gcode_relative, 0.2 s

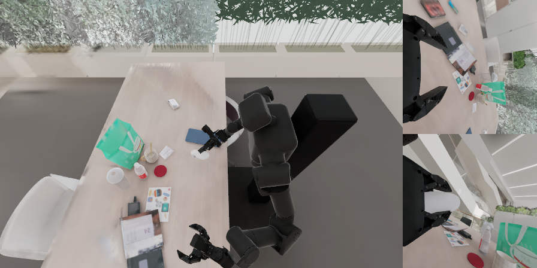R 332 -15 215, 61 74 29, 42 0 -91, 60. L 377 434 206, 75 -33 -57, -41 -91 -1, 108. Camera 280 528 1220, 3 -57 -82, -100 -5 0

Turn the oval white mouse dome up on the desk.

T1 G91 G1 X0.5 Y-0.6 Z0.3 A0.0 B0.0 C0.0 S18.8
